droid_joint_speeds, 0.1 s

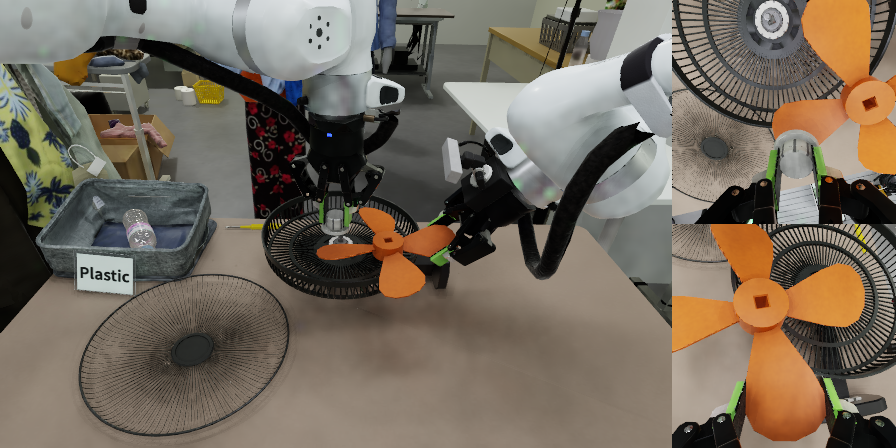R joints 48 -11 -27 -138 45 145 -102, 503 -165 161, 20 60 -78, 98 -9 18, 69. L joints -29 12 -10 -91 2 104 -24, 479 2 229, 0 0 -100, -25 -97 0, 32. Camera -50 3 570, 83 0 -56, 1 -100 2

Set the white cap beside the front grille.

[-0.15, -0.42, 0.04, -0.39, -0.27, -0.01, -0.03, 0.68, -0.08, -0.29, -0.02, -0.53, -0.02, 0.23, -0.41, 1.00]
